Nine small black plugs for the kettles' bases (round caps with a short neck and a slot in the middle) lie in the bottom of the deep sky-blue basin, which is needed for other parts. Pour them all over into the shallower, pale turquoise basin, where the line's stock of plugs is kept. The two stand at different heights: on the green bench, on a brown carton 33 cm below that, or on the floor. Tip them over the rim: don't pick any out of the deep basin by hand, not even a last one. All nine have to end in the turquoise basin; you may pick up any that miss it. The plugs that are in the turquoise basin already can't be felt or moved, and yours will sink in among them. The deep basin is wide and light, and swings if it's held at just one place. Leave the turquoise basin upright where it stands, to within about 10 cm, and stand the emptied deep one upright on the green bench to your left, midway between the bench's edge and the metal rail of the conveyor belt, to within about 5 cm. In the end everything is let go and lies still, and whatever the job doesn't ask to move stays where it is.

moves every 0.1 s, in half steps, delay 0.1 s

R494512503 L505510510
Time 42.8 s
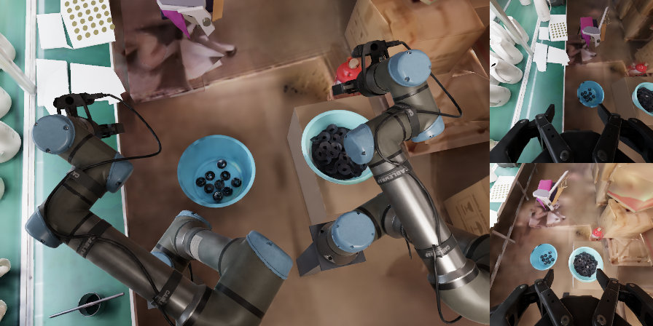C568 R574724395490588546597499523087 L399724360491587548598499520087

R492524506 L509522517
R481550512 L518548536
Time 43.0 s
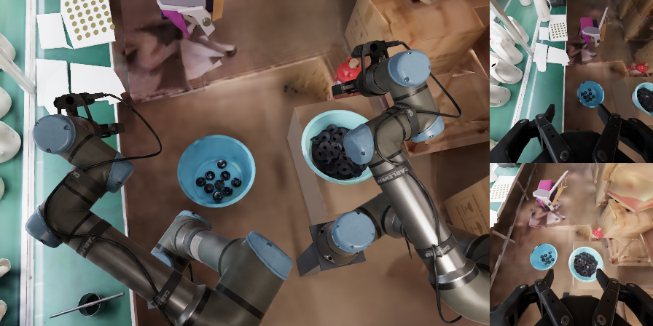C568 R573725396490588546597499523087 L399725360491587548598499520087

R476568516 L524564545
R464598524497500500500 L536590561500496497500
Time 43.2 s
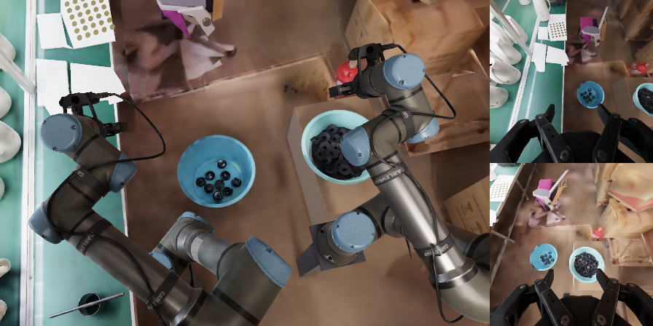C568 R572729397490588546597499523087 L401729364491587548598499520087

R460614528 L543604565500494497500
R454628531493500502500 L547622566500490497500
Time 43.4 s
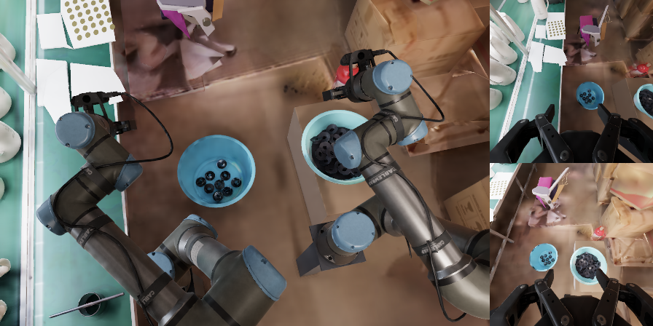C568 R569738399490588546597499523087 L404737369491587548598499521087

R454630531492498500500 L549624562500488497500
R453636533489498500500 L550630552500484494500
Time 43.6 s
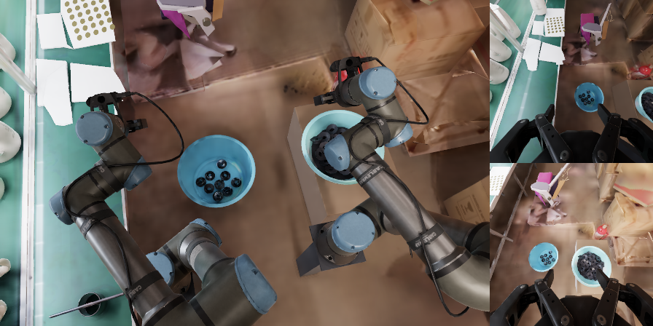C568 R565749402489589544597500523087 L408748375490587548597498524087

R453638533489498500500 L551630548500482494500
R453638533487500502500 L549632538501478493500
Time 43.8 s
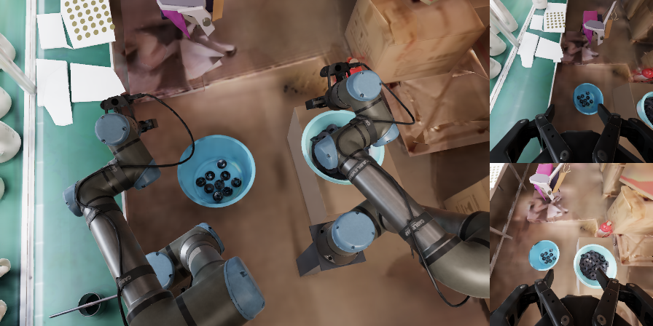C568 R559765406489591540597501524087 L414762381489587547595496531087

R453636533484500502500 L551634534501476493500
R454636531482498502500 L550634525501474493500
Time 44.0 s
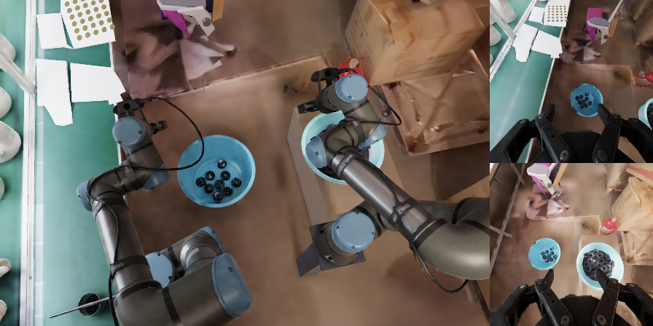C568 R556774408488592537597502524087 L417771384487587547593494536087

R456638533482498502500 L552636521501474493500
R457638531482498502500 L550636514501472493500
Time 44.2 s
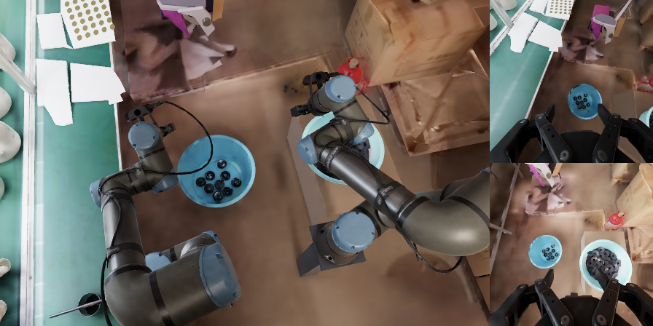C568 R552786411488594532597505524087 L422783386485587547590492543087

R457640531482498502500 L550638511501472490500
R458640530482498502500 L550638506500472492500
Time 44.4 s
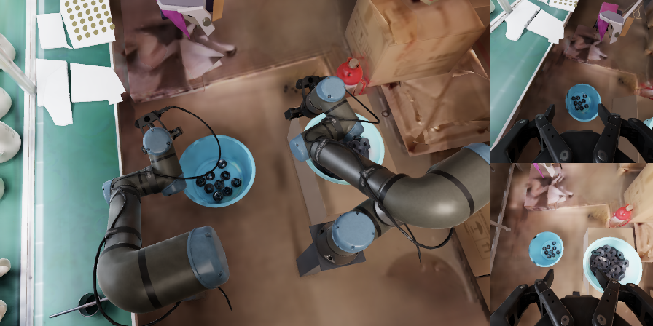C568 R548799414487596527597506524087 L426795387483587546585489551087

R459638532482498502500 L548638501500472492500
R459636532482498502500 L549638494501470493500
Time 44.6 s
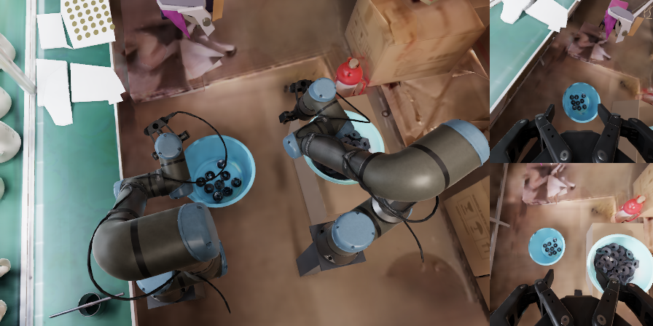C568 R544811416486597521597508525087 L431807388482588545580487558087

R457636534482498502500 L549640491503470491500
R459638532482498502500 L548640487503470491500
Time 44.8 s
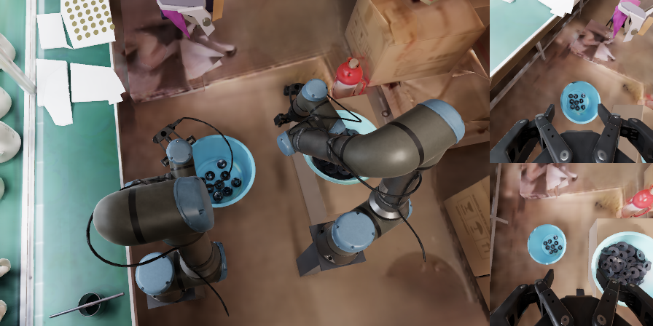C568 R540824419486598515596510525087 L435820388480588543574485566087

R459638532482498502500 L548642484500472492500
R460638531480498503500 L546642480500470492500
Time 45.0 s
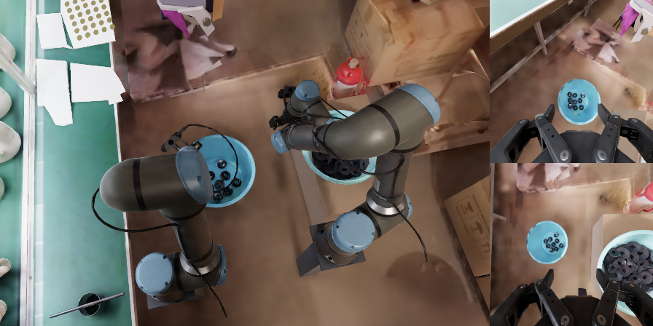C568 R537836422485598509596512525087 L439832387478588542567482572087

R460636531480498503500 L547640479501470490500
R463636528480500503500 L545640476503468491500
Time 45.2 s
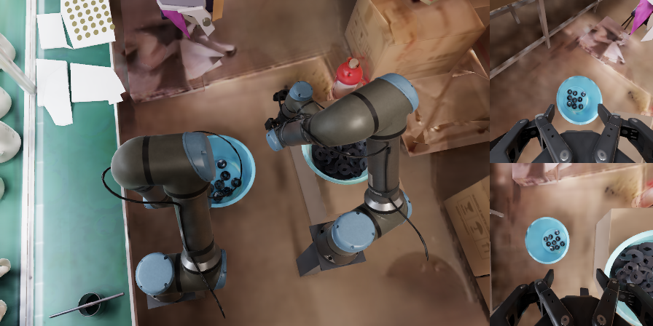C568 R532852426484599501596516524087 L445848385477589540557480579087

R463636528482498502500 L544640473503470491500
R461636527482498502500 L543640472501468493500
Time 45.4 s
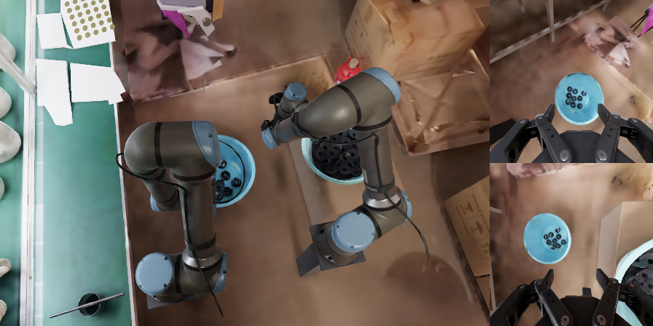C568 R529861428483598497596517524087 L448857383476589538551478583087

R461636527479498502500 L542640470501468490500
R464636524479498502500 L540638469501466490500
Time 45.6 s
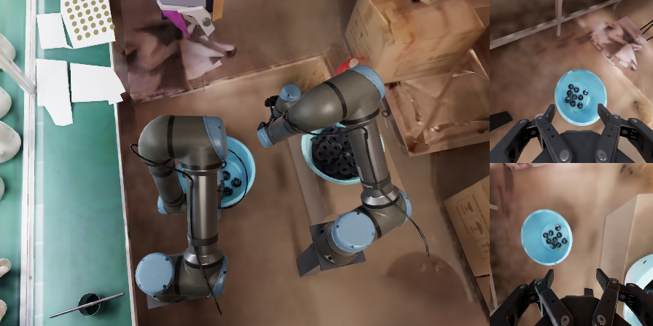C568 R526873430482598491595519523087 L452870380474590536542476588087

R465634522477498504500 L539640465501466490500
R465634519477498504500 L537640463501466490500
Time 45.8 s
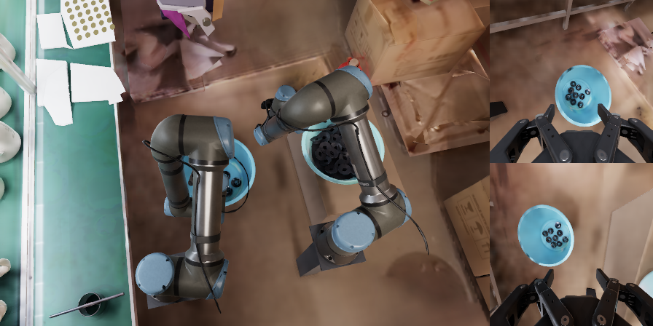C568 R522885432482597484595522522087 L455883378474590534531475591087

R465634519477498504500 L536640462501466490500
R465636517479498502491 L531640464503466491491
